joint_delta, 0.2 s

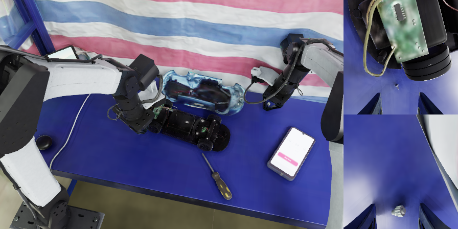R joints 10 141 119 -63 -7 -52, 484 -202 14, 6 14 -99, 89 -46 -1, 42. L joints -23 96 57 -42 1 7, 290 182 42, 15 -8 -99, -50 -87 -1, 36. Camera -121 9 698, 58 11 -81, 20 -98 1

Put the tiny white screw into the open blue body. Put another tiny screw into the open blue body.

R500500500500500501499 L511516482522509542499
